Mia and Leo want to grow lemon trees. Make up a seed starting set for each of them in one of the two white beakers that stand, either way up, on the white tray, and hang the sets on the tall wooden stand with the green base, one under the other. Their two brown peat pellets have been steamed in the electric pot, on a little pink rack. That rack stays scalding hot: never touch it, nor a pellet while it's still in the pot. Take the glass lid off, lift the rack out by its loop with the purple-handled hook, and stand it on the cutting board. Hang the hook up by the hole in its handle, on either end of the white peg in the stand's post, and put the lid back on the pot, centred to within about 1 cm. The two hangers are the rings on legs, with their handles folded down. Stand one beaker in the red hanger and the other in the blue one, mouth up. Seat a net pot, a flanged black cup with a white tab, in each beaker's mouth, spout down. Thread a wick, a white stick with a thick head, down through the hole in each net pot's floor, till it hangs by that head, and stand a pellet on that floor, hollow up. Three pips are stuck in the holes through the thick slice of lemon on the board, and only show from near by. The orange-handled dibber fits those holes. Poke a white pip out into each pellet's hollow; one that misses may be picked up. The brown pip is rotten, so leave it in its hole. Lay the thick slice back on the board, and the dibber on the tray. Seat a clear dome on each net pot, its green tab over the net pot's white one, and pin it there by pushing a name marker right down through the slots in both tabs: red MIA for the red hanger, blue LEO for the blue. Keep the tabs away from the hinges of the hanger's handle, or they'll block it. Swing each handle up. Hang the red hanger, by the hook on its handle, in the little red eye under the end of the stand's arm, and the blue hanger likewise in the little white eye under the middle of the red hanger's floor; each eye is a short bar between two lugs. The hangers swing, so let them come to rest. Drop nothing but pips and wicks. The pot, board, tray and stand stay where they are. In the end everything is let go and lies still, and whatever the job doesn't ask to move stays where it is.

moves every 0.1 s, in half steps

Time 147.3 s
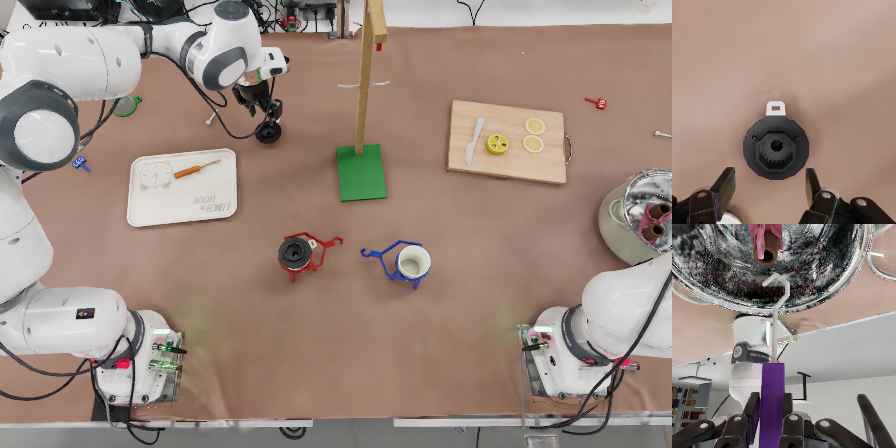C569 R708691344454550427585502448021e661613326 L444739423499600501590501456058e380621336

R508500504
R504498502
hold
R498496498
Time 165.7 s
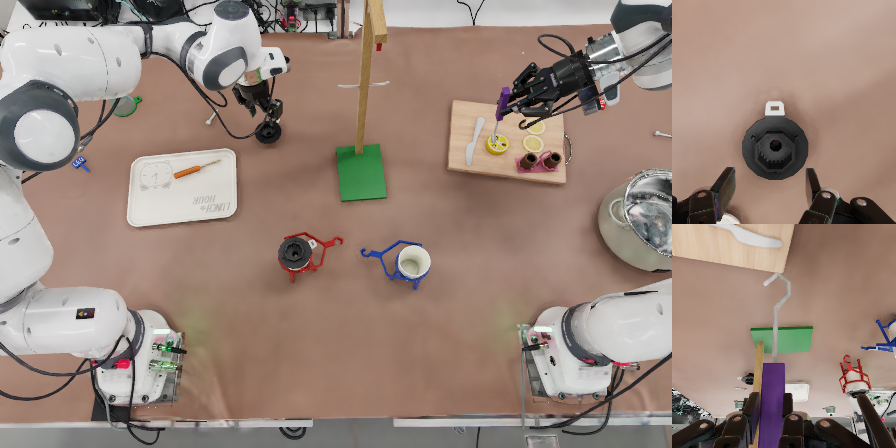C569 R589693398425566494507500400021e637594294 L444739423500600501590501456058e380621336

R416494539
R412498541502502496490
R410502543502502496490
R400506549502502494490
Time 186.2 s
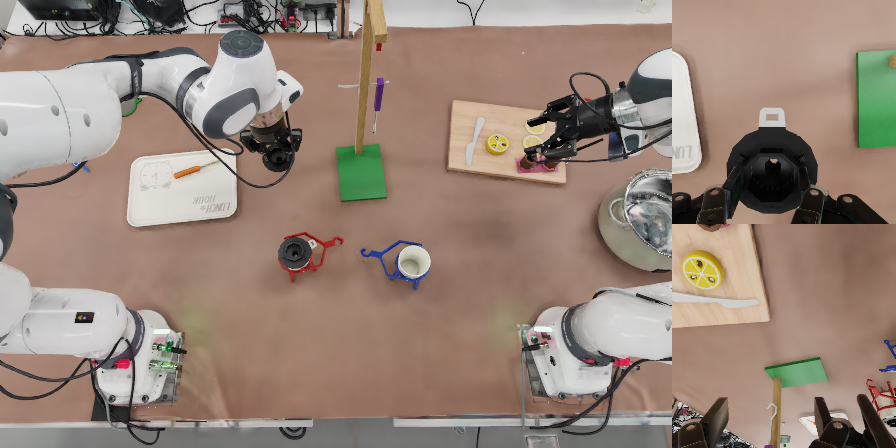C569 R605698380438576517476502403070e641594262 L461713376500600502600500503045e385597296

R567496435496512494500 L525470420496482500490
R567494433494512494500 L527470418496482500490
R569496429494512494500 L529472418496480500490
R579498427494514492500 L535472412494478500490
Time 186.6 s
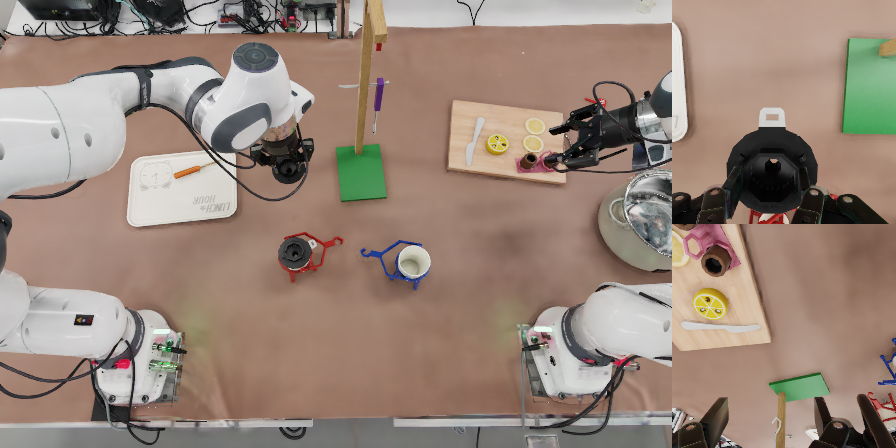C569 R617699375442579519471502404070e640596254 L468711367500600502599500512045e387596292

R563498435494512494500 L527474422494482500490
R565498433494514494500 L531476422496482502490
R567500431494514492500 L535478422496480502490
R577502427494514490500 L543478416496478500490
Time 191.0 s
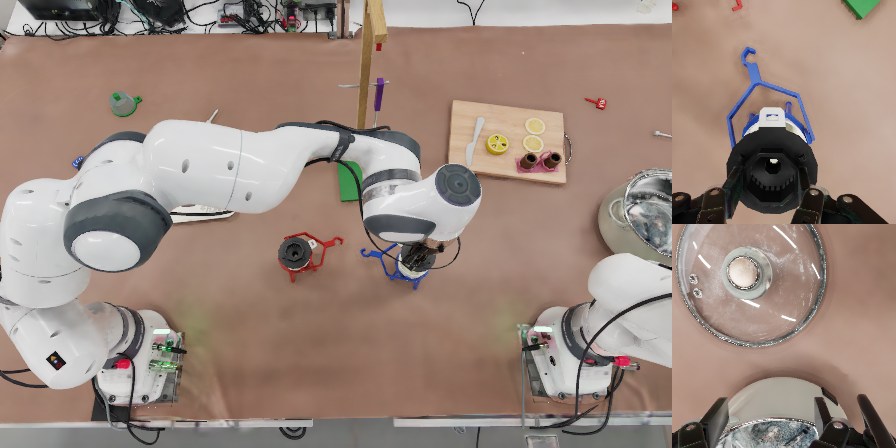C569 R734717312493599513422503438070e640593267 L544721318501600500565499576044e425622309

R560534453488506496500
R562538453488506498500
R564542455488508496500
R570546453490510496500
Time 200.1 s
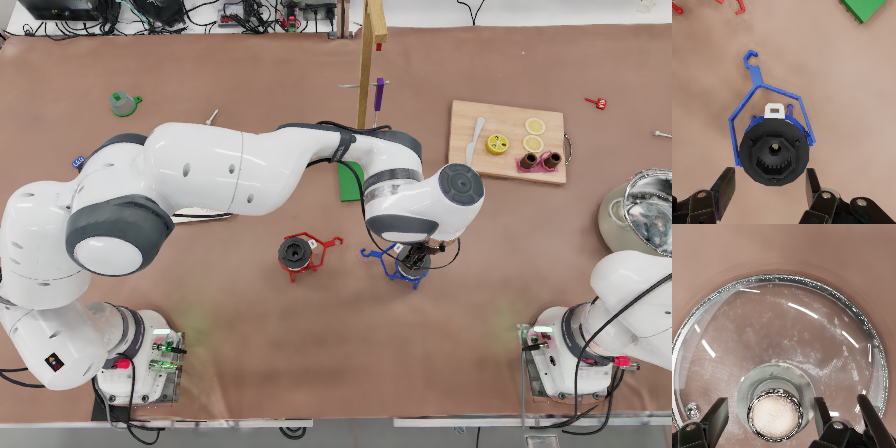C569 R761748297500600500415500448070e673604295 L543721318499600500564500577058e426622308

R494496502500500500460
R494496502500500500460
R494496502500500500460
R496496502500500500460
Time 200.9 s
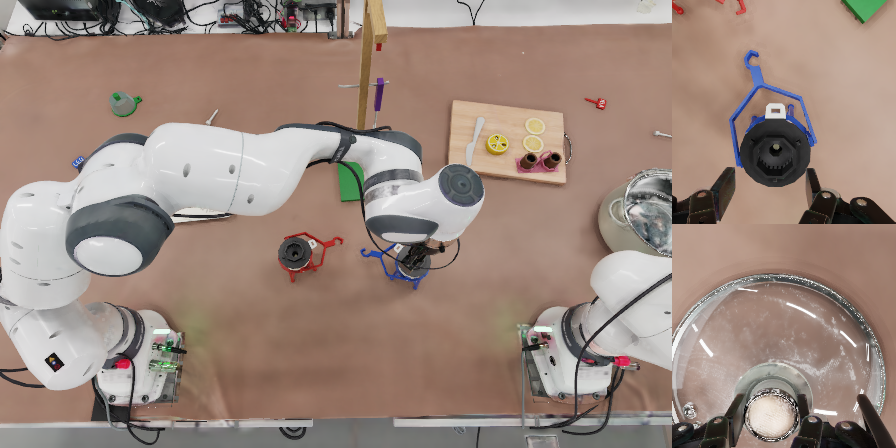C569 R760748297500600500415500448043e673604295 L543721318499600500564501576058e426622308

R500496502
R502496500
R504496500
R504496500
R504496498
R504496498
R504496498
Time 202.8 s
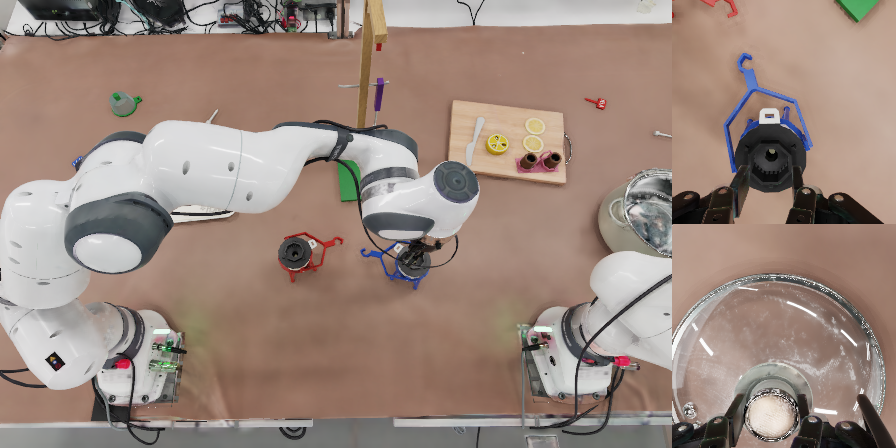C569 R760744297500600499415499448043e670602293 L542722321500600501567499574036e424621309

R496430506 L422478545508514498500
R492426510504494500490 L412472545508514498500
R488426512504492500490 L406472541510516500500
R486422514502488500490 L398474543510518500500
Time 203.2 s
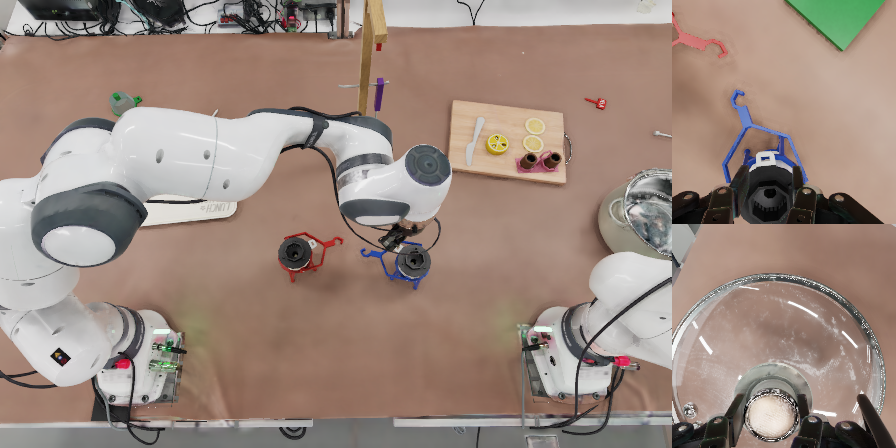C569 R760733297500600499416500445043e663598288 L533720329502600504573496569036e417615310

R488438512502492500490 L414480531508514500500
R484434516502490500490 L412482533508516500500
R482430518502488500490 L410484535510518500500
R478422522502486500490 L404484539510520500500
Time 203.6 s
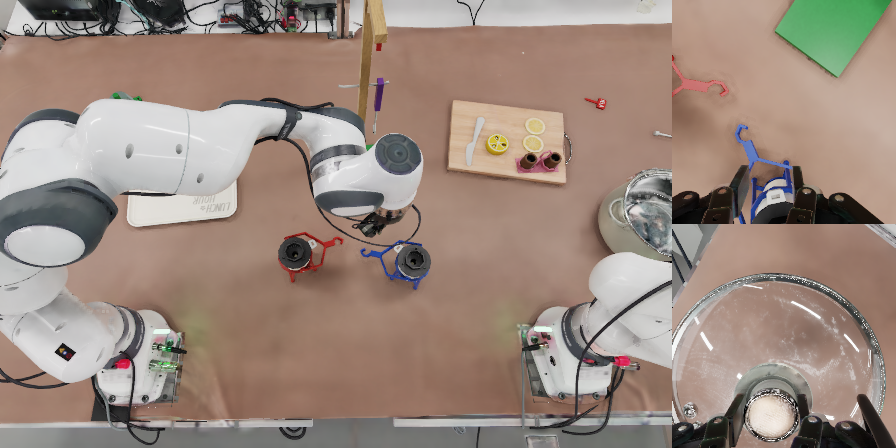C569 R758723299500600499419499441043e657595282 L523719337503600507578493562036e410610308

R482434522502490500490 L416484531508514500500
R478432526504488500490 L412484533510514500500
R476430530502486500490 L410484535510516500500
R472424534502486500490 L404486539510518500500
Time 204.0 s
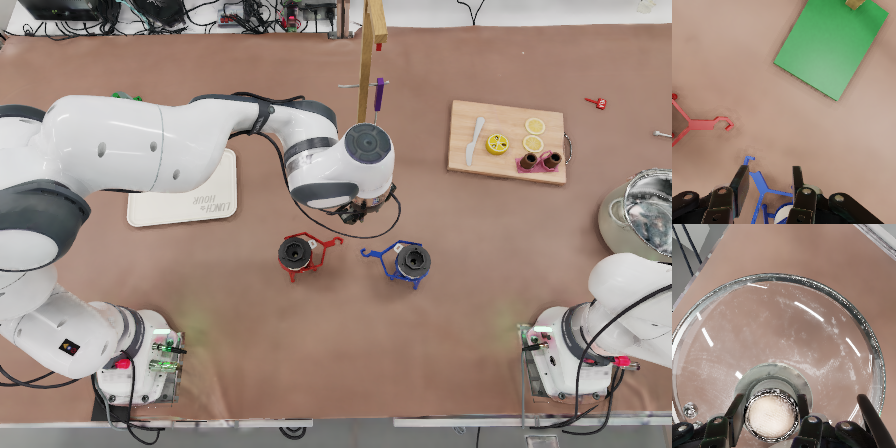C569 R755714301500600500423499436043e650594276 L513719344505599510582490556036e403605306

R478436532502488500490 L418486529510514500500
R474434538502488498490 L414486533510516500500
R470434540500486498490 L412488533512518502500
R464430546500484498490 L406488539512518502500
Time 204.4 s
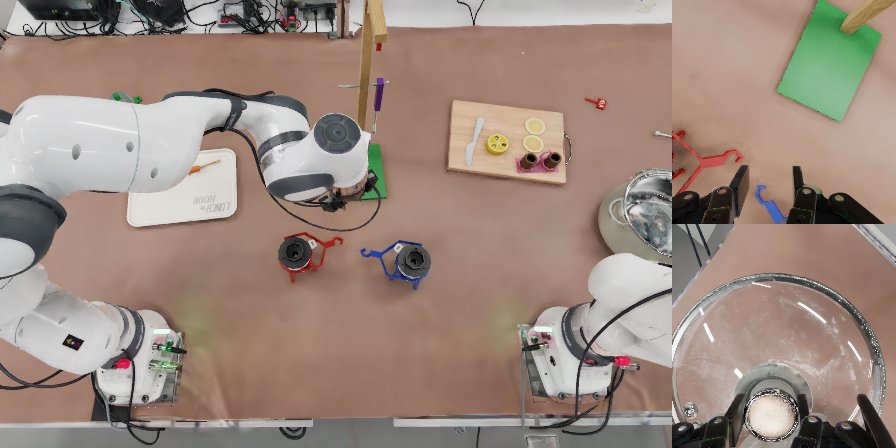C569 R750705305499600500427500432043e644593271 L504719351507599514586487549036e398602302

R470442542500488498490 L418488529510514502500
R464444546502488498490 L416490533510514502500
R460446548502486498490 L414490535512516502500
R451444554500484500490 L406492541514518502500
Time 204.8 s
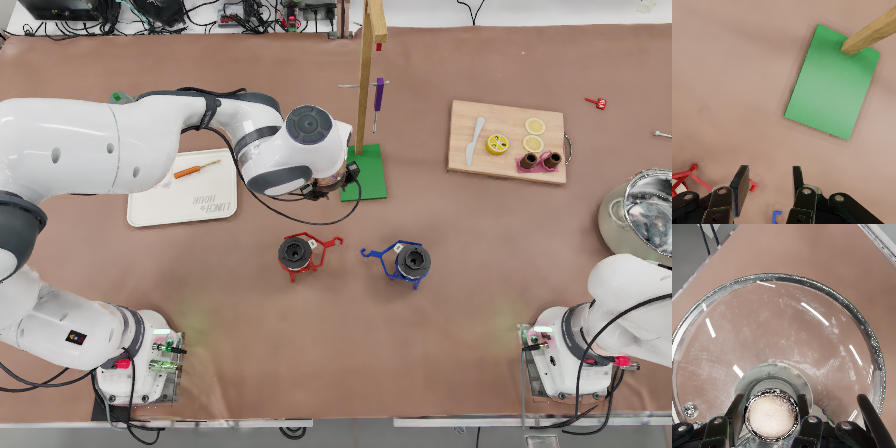C569 R745697311499600500431500427043e639593267 L494719357508598517590485541036e393599299

R458456546500488500490 L418492533512514502500
R454460550500486498490 L414492535512514502500
R449464554500486498490 L414492537512516504500
R441464559502484498490 L406494543512518504500
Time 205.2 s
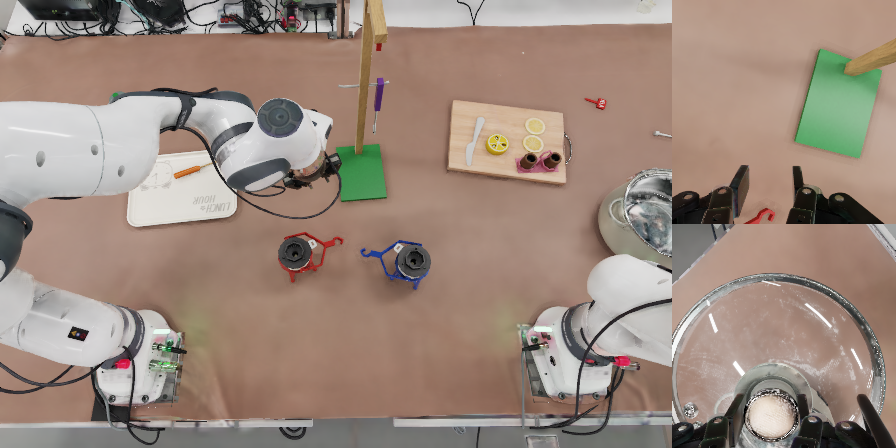C569 R738692317499600500436499423043e635594264 L484719365510597520593484534036e390597295

R452470552502488498490 L420494531512514504500
R447476553502486498490 L418494533512514504500
R443480555502486498490 L418496533512516504500
R435484563500484498490 L410496539512518504500
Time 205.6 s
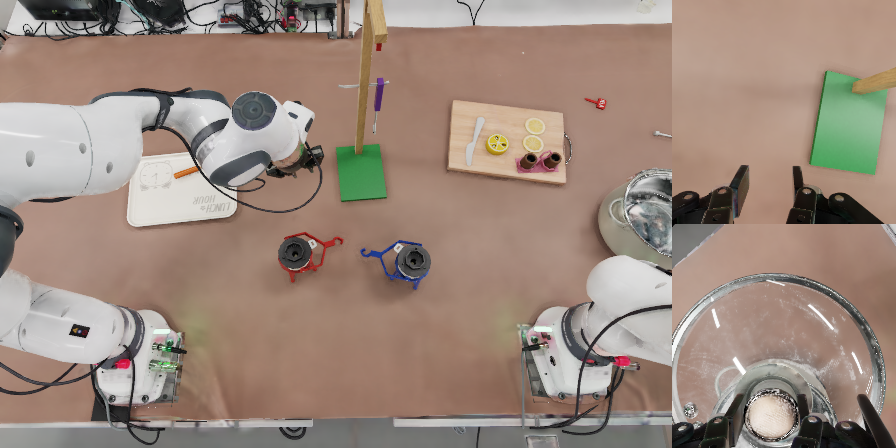C569 R731689324500600500441500420043e632594261 L474720372511597524595483526036e388596293

R445486553500486498490 L422496529510514504500
R443494557502486500490 L420496531512514504500
R441500557502486500490 L420498531512516504500
R435506563502486500490 L412498537514518504500
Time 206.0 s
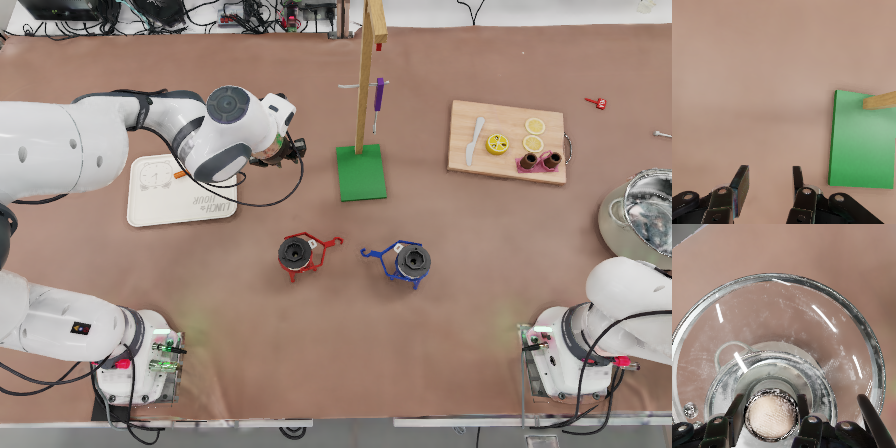C569 R723689330500600499446499416043e630595260 L464721379513595527597482518036e386596292

R445504555504488500490 L424498527510514504500
R445514559504488500490 L422500529510514504500
R445522561506486500490 L422500529512516506500
R441532567506484500490 L416502535512518506500
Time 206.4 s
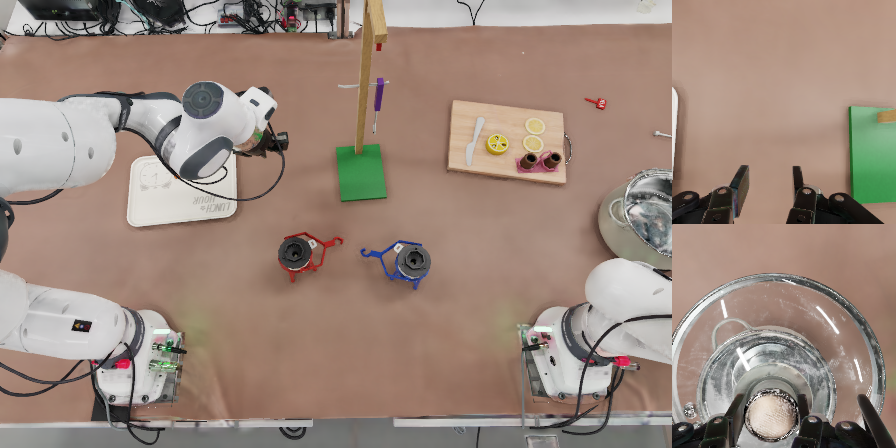C569 R716692336500600497452497413043e629595259 L454722387515594531598482509036e384595293

R451526562508488500490 L428500525510514506500
R453536558508488502490 L428502527510514506500
R459544554508488502490 L428504529510514504500
R459556556508488502490 L422508535512518504500
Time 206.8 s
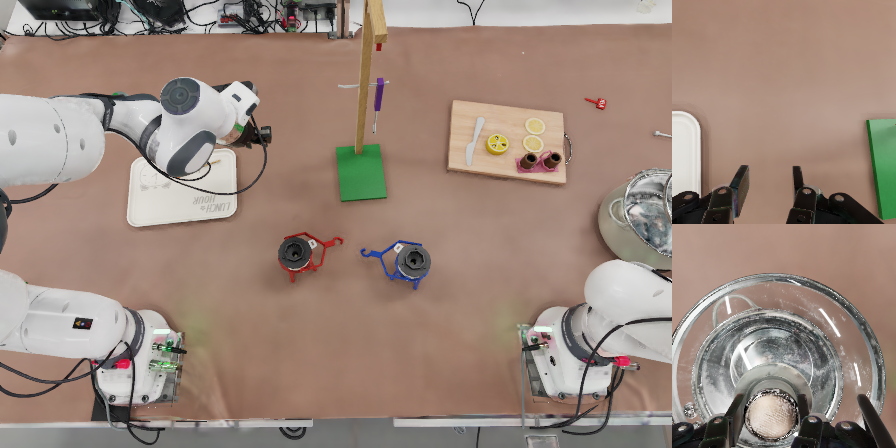C569 R709697341501600497457498410043e630595259 L444723394515593534599483502036e382595294

R468546550508490502490 L434508525510514504500
R474548544506490502490 L434514527508514506500
R484548540506492502490 L436518531508516506500
R488552540506492504490 L432524539510518504500
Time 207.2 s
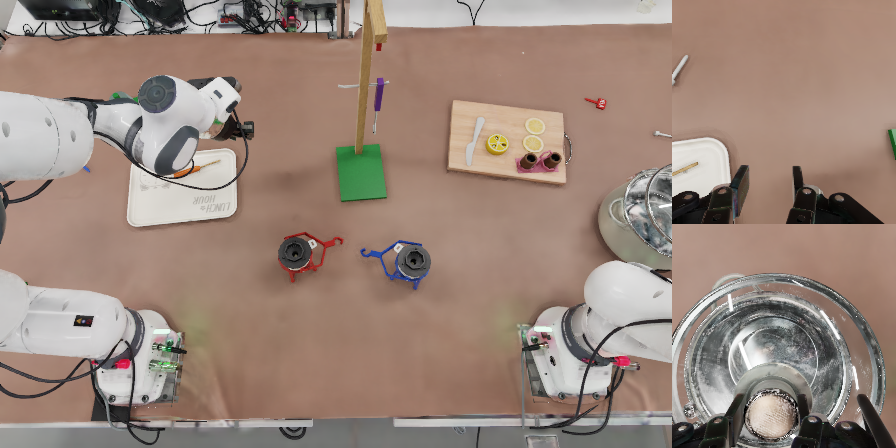C569 R705704344501600499461499408043e630595260 L433724400516591538599485494036e381596295

R492544538504494504490 L446524531508514502500
R496542534504494504490 L444530531506516504500
R498540532504496504490 L444534535506516504500
R500540530504496504490 L438534541508518504500
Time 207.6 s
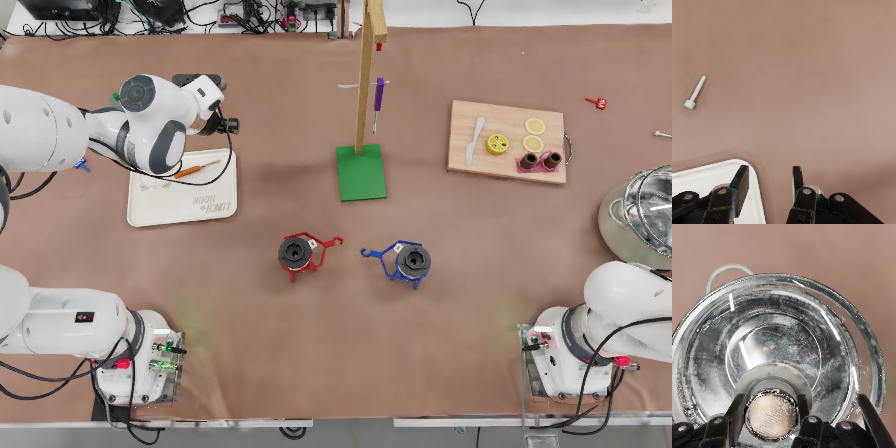C569 R704709345501600498462499408043e632594262 L423727406517589542598488487036e379597300

R500534528504496504490 L452528534506514504500
R500524528504496504490 L456532536508516504500
R500514528506498504490 L458532542508518502500
R500510528506498502490 L452534550510520502500
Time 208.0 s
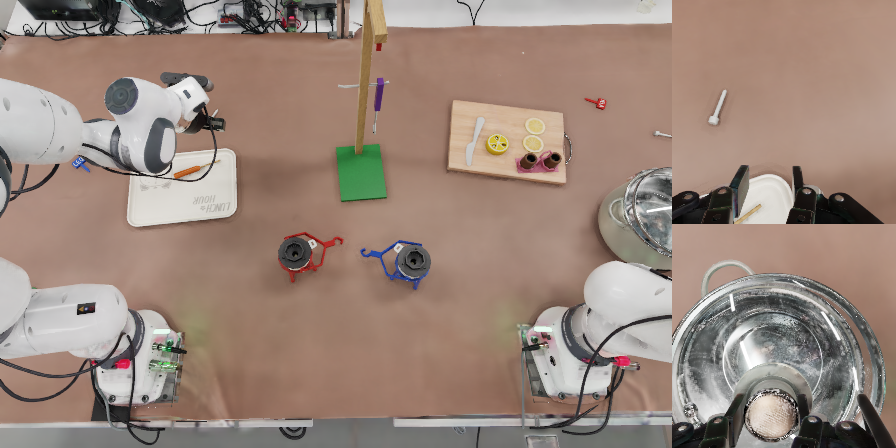C569 R704712345501600498462498408043e633594264 L413731411517588545597492479036e376599306

R500508526506498502490 L464530544506516500500
R500508526506496502490 L462536548508514500500
R500508520504496504490 L464540550508516500500
R502506514 L461544554510518502500
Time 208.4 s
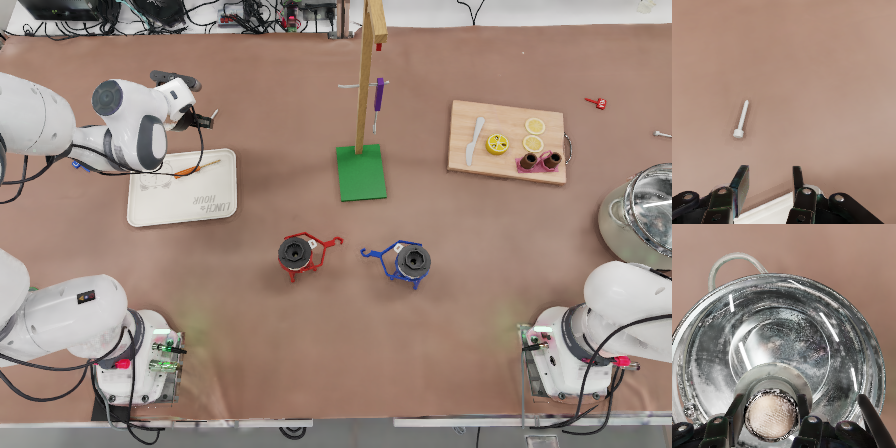C569 R704713348500600500462500407043e633594265 L403735418518586547596495473036e369602313

R504504508 L474536544508516502500
R508498504 L480536542508516500500
R508494502 L486534536508516500500
R506494500 L486532534508516502500
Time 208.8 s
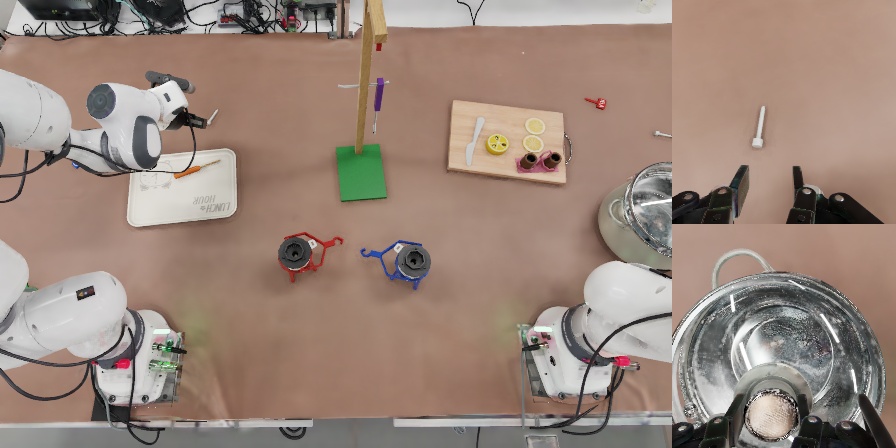C569 R704713349500600501463500407043e634593267 L397741423519585549595497469036e364607320

R504496498 L488530530506516502500
R500498496 L494526526506514500500
R500500494 L498520522506512500500
R498500494 L500516520504510500500
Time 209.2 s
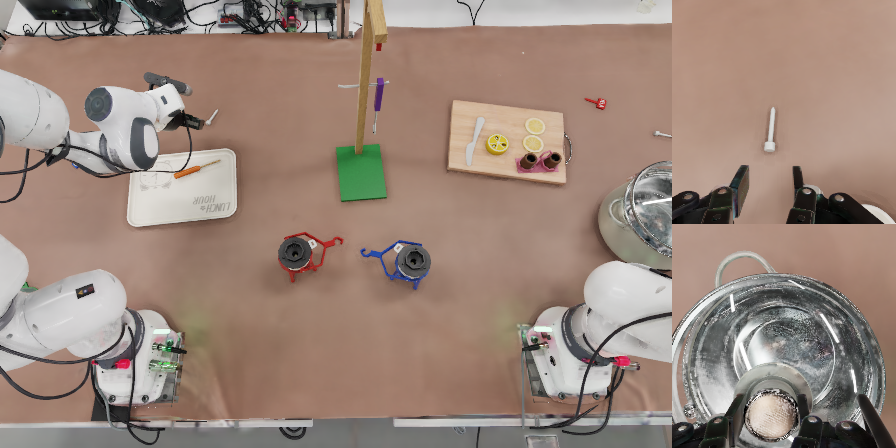C569 R705713349500600501463501407043e634593267 L394744425520584551594499465036e360610324

R498500494 L502514518504510500500
R498500496 L502512516504510500500
R496500496 L502512516504510500500
R496500498 L500514514504510500500
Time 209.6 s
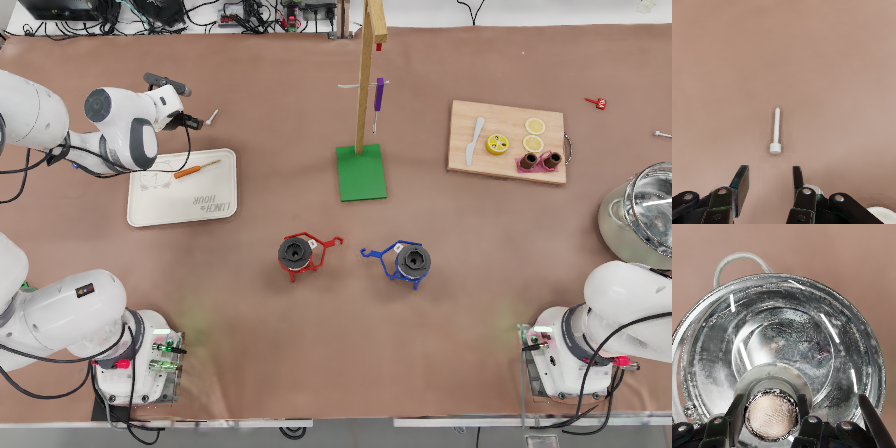C569 R705713349500600501463500407043e634593267 L393746427520584551593499464036e359612326

L504510512504510500500
L508506510504508500500
L510502508504508500500
L512500508502506500500
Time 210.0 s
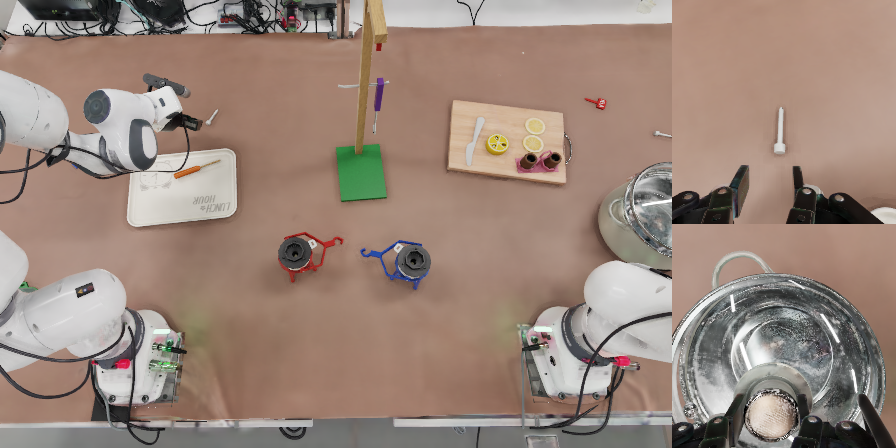C569 R704713348499600500463500407043e634593267 L391747427521583551593500463036e357613327

L514500506502506500500
L514500506502506500500
L512502506
L508502504
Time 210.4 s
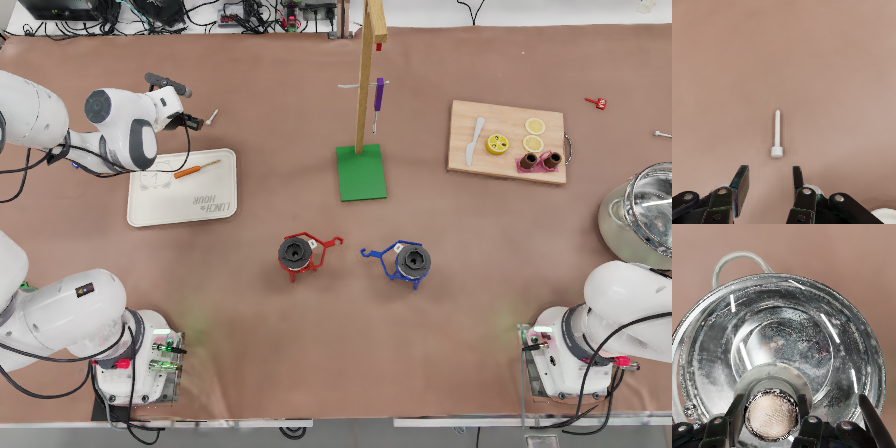C569 R704713348499600500463500407043e634593267 L393747428522583552592501460036e357613327

L506502502
hold
hold
hold
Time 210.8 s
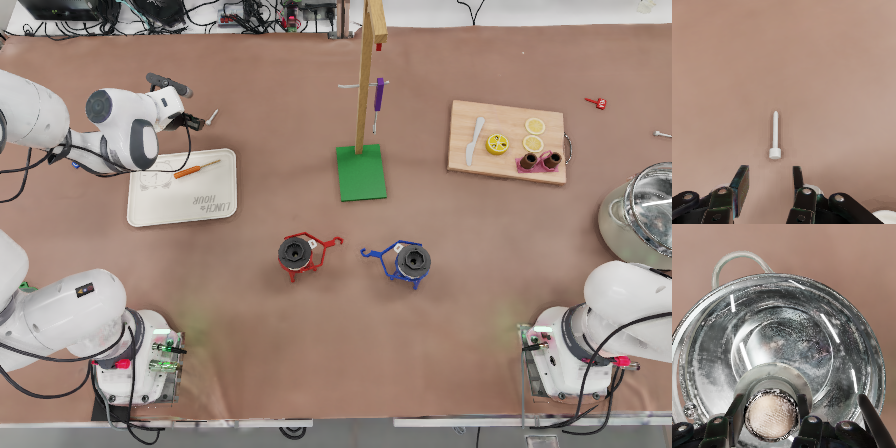C569 R704713348499600500463500407043e634593267 L393747428522583552592501460036e357614328

hold
R500506498
R500512498
R500518498
R500524498
R500522500
R504524500
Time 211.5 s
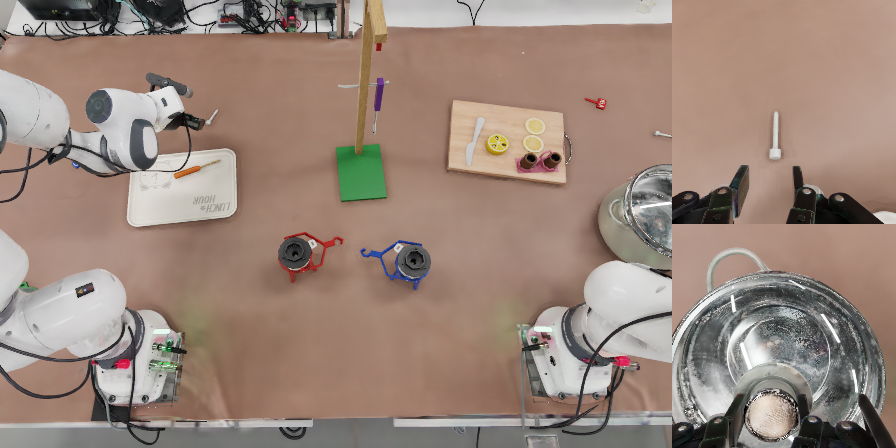C569 R704714348499600499463499407043e634593267 L393747428522583552592500460036e357614328

R506528502
R506524504
R506522504
R506516504
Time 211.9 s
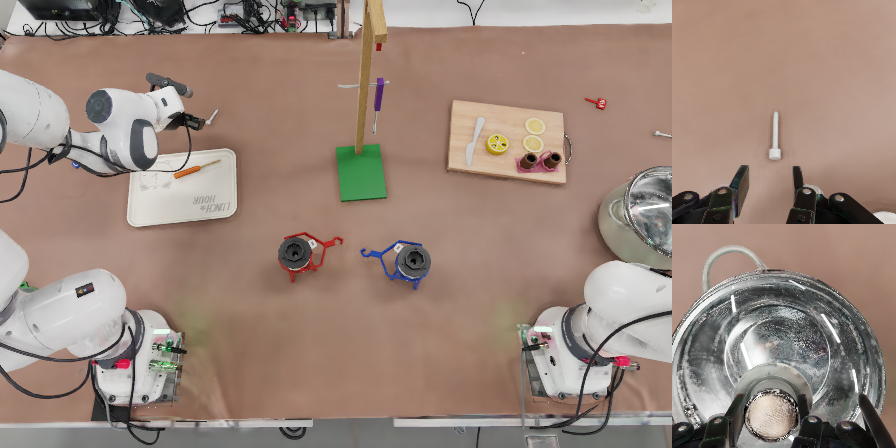C569 R704716347498600499463499407043e635593268 L393747428522583552592500460036e357614328

R506514504
R506512504
R506512504
R506512504
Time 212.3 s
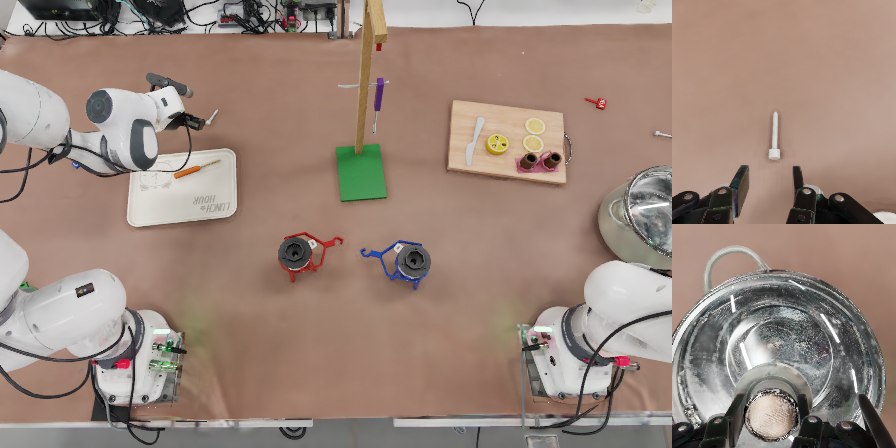C569 R704716348499600500463500407043e635593268 L393747428522583552592500460036e357614328

R504508502
R502504500
hold
hold
hold
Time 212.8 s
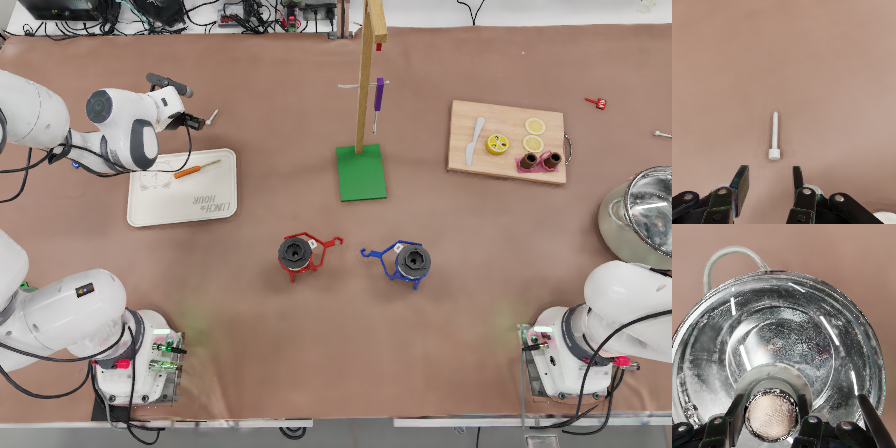C569 R704717348499600500463500407043e636593269 L393747428522583552592500460036e357614328

R500502502500500498522 L502510506
R500500502500500498522 L504522512
R500488502500500498522 L506534520
R498474500498500500518 L510546530
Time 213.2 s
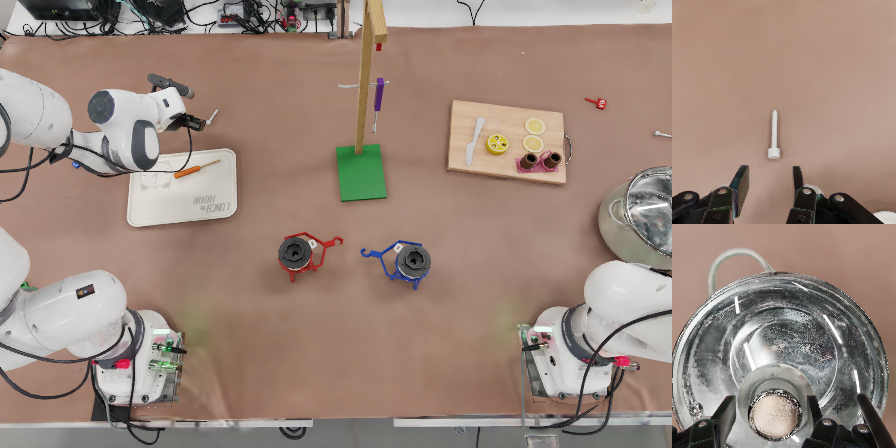C569 R705717349500600501463501407062e635593269 L394749429522583551592501460036e358614329

R496460496498500500505 L512550534
R492450494 L510550534
R488450490 L508544530
R484452486 L504538526
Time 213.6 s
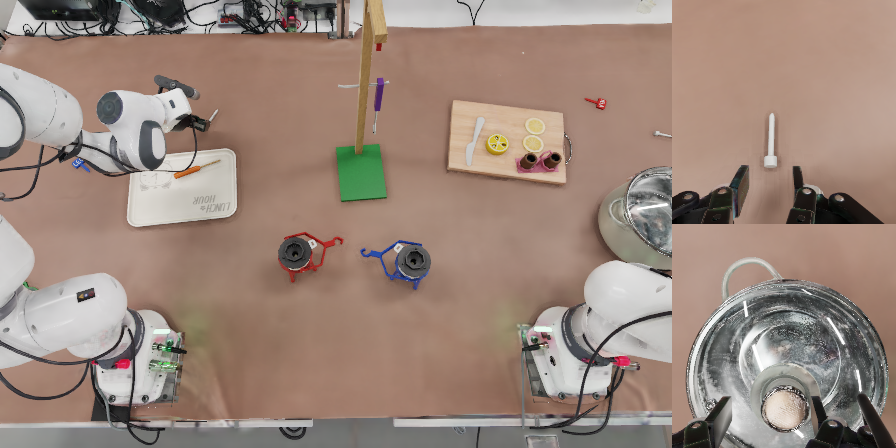C569 R707712350501600502463503407065e635593267 L395753431522583551592501460036e359618333

R482458486 L502534524
R482464486494500502500 L502532522
R484468486494500502500 L502528520
R484476486494500502500 L502530520
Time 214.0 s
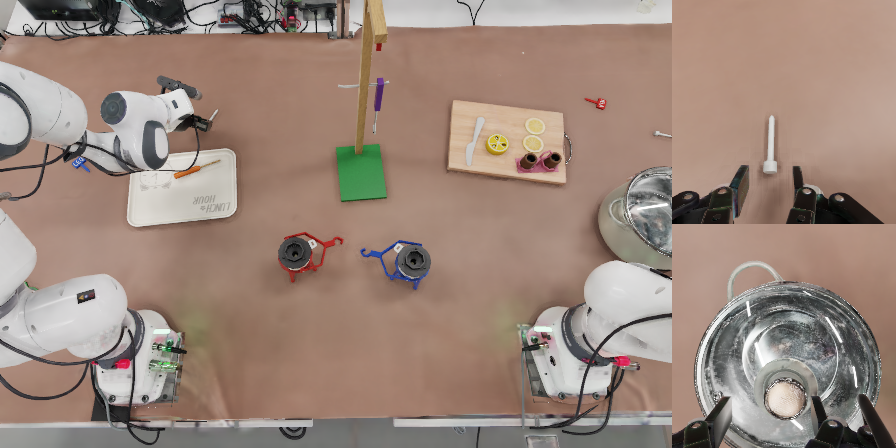C569 R706708350501600503463503407065e633594265 L396755433522583551592500460036e359620335

R484484486494500502500 L502532522
R484488484494500502500 L502534522
R484490484494500502500 L500530520
R484490484494500502500 L500526516
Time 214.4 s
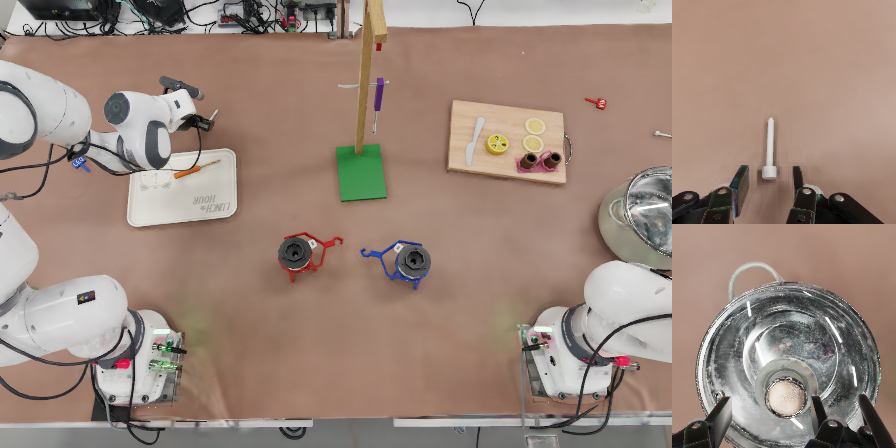C569 R706707350501600502463503407065e633594265 L396757434522583551592500460036e360622336

R484490484494500502500 L498522514
R488490488 L498520512
R494490492 L496518512
R498494494 L496518510
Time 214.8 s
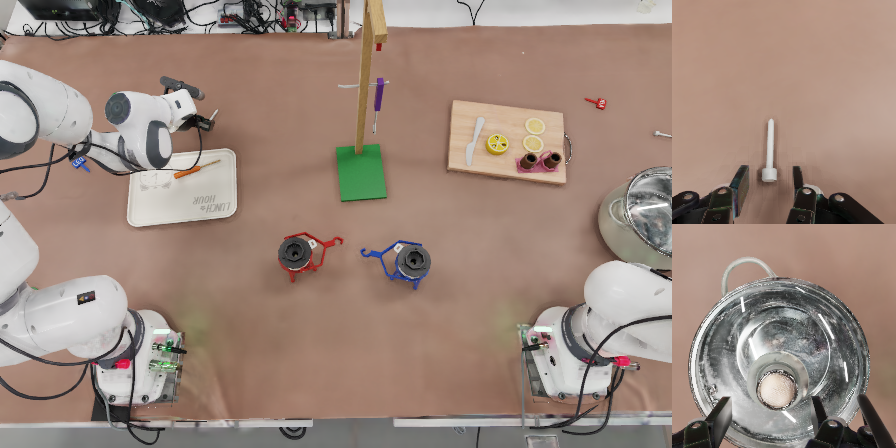C569 R704706349500600501464501407065e632594263 L396758435522583551592500460036e360623337

R502498496 L498516510
R504502496 L498514506
R504504498 L500508504
R504504498
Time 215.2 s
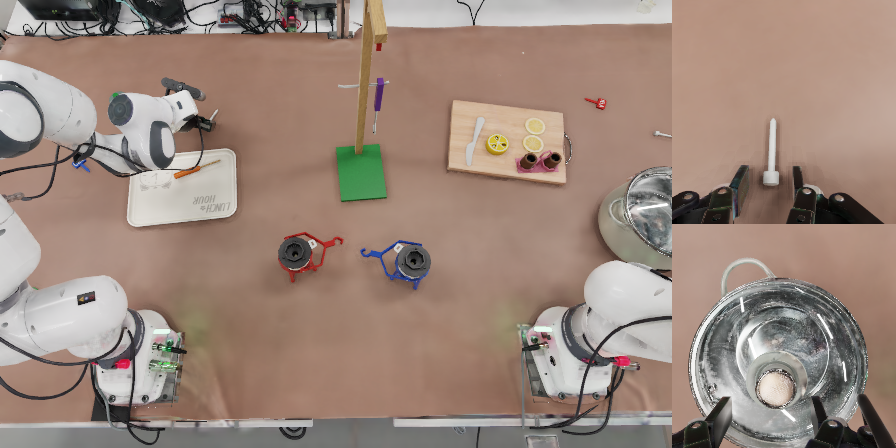C569 R704706348500600501464501407065e632594263 L396760436522583552592500461036e360625339

R504504498
R502504498 L498496500
R502504500 L498496498
R502504500 L498496498
L498496496
L498496496
L498496496
R500504500 L498496496
R500504500 L498496496
L498496496
L498496496
L498496496
L498496496
L498496496
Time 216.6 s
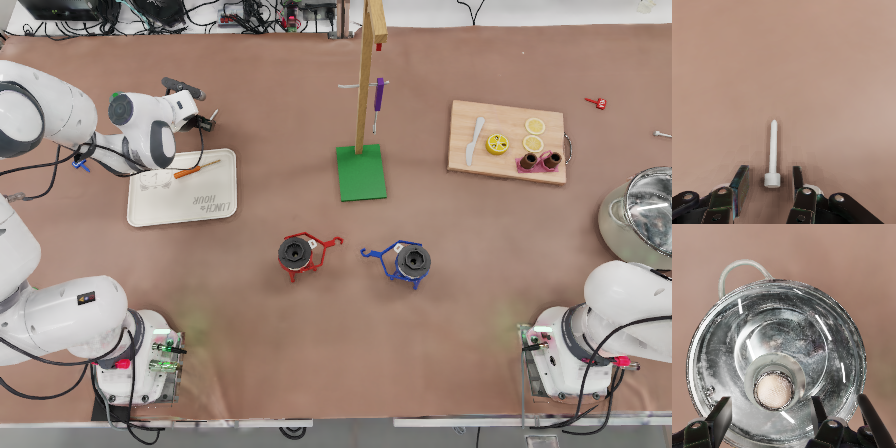C569 R704706348500600500463500407065e632594263 L396760436522583552592500460036e360625339

L500496496500500500464
L500498496500500500464
L500500494500500500464
L500500494500500500479
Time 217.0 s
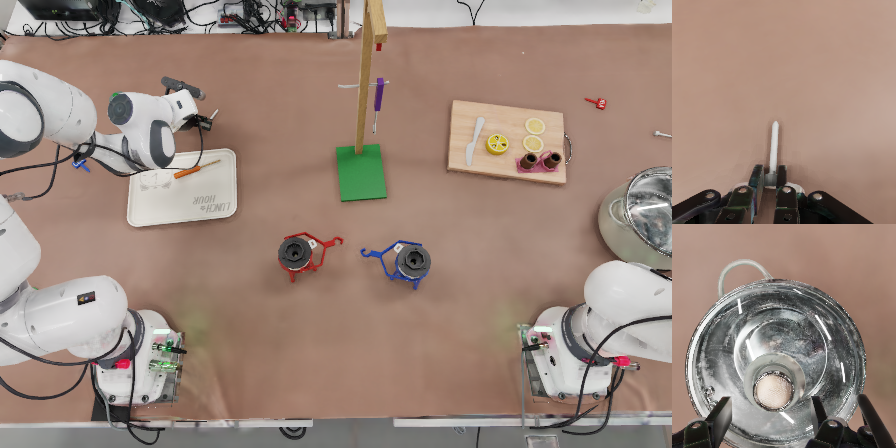C569 R704706348500600500463500407065e632594263 L396760436522583552592500460012e360625339

L500500494500500500488
L500500496500500500488
L500500498500500500488
hold
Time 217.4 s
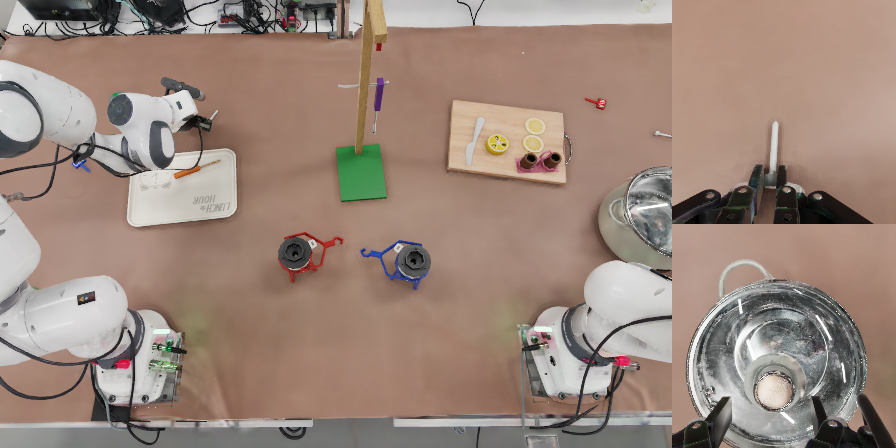C569 R704706348500600500463500407065e632594263 L396760436522583552592501460012e360624338

hold
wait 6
R504496516500500498471 L500484500
R510492532498498494471 L500466500
R515486558496498488472 L504440494496502502490
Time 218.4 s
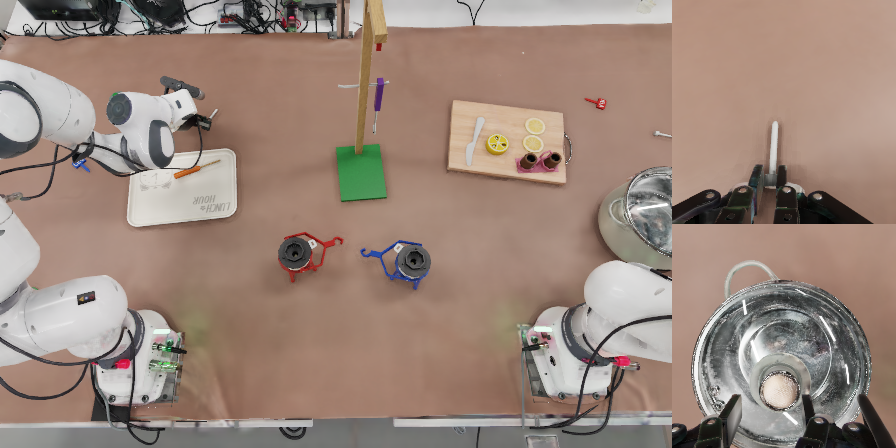C569 R705706350502600500464501407043e632594264 L396758436522582553592501460012e360623337

R523482578496498484486 L508420486492506504490
R519486568496498488500 L508432482490506504490
R521492574494498486500 L512428468484510506490
R523496580494498486500 L518430456478512510490
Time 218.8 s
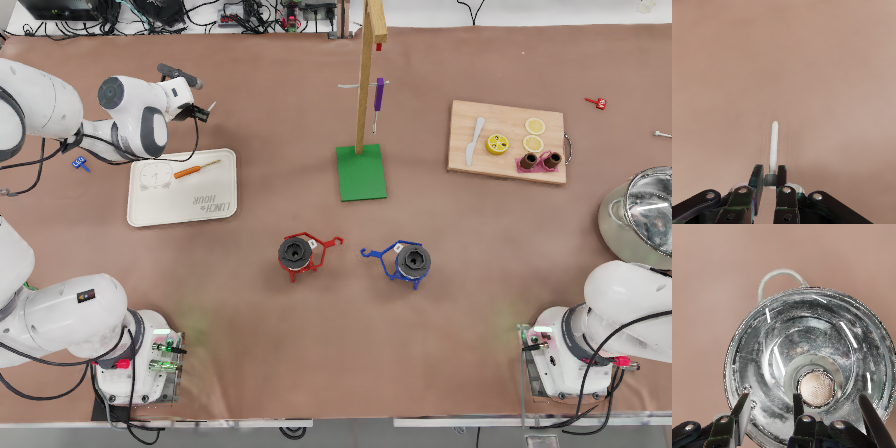C569 R708704360511599498466502406036e634593271 L398748435522585548590501456012e361615330

R525496592494498482500 L522428450474516512490
R525502600494496482500 L529422444474518514490
R525508604494496482500 L531420438474518514490
R525512606494496482500 L531424434474520516490
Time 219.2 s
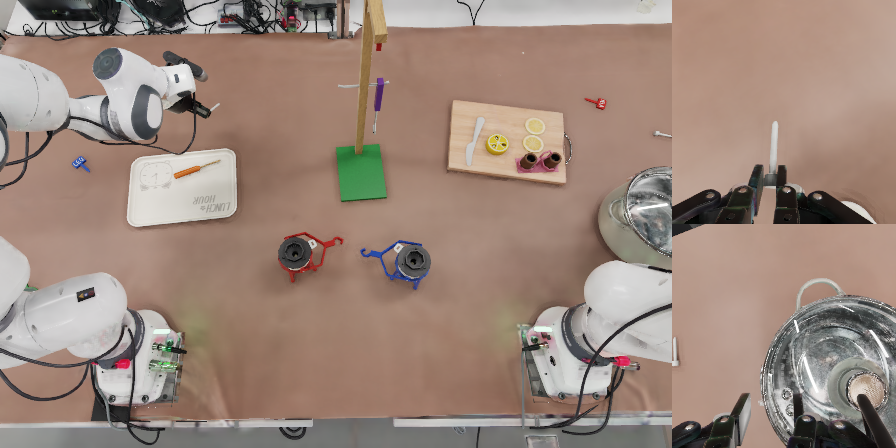C569 R712704373521598496468503405036e639593281 L403737427521591535585500448012e365607320

R519508578496498488500 L518446450482514512490
R519512578496500488500 L520450450484516514490
R523514580496500484500 L523454446482516514490
R525516588494498482500 L531450438478520516490
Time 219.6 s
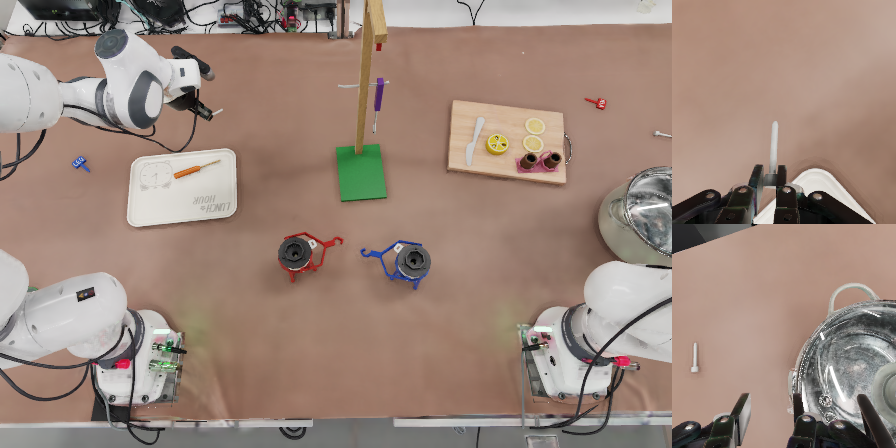C569 R715707384529596494470503405036e644594291 L408730418517595524580500441012e370601311

R517514572496498486500 L524456456484514514490
R517520574496498486500 L530450456484516514490
R521526576496498484500 L534450452484518516490
R525530586494498482500 L541446444480520518490
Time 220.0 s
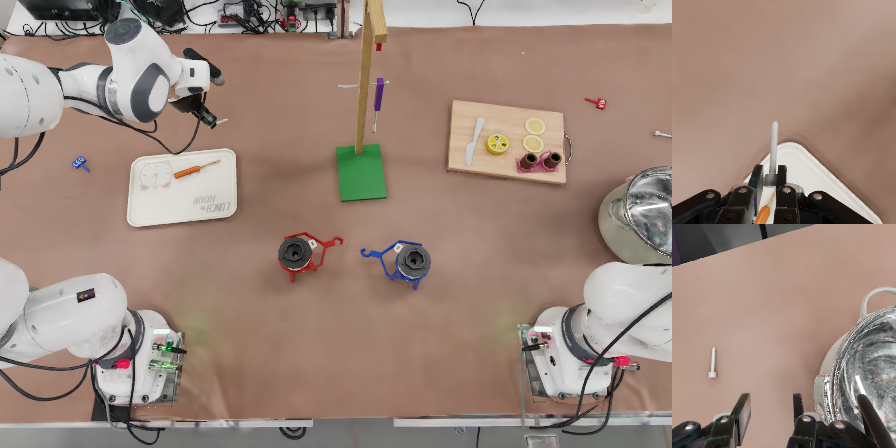C569 R718710394537593493473503404036e648597301 L413725408512598513575500434012e374598305

R517524570496500486500 L532454464486516516490
R517530570496500486500 L532452464488516516490
R521534570494500482500 L532454458486516520490
R523540576494500480500 L536454448484520522490
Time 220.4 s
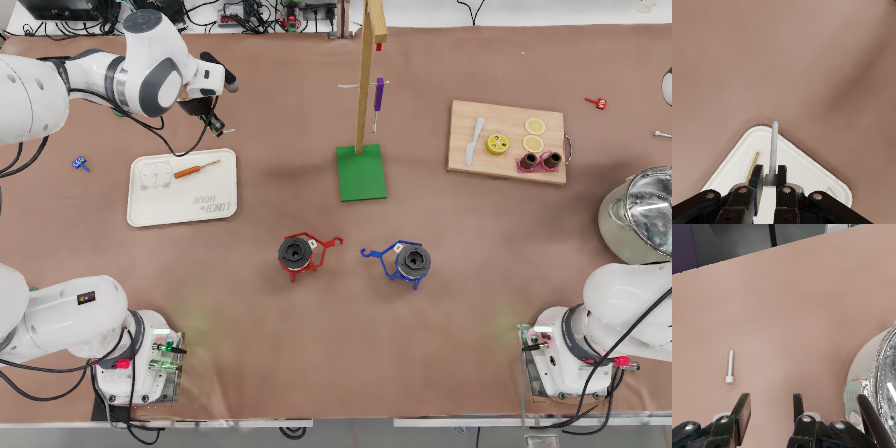C569 R720716404544589492475504403036e652602311 L420720399507600504569498427012e377597300

R517530560494500484500 L524460468490516520490
R519538558494500484500 L524458468492516522490
R523542554492500482500 L524460462490516526490
R527548558490502478500 L530458452488518528490
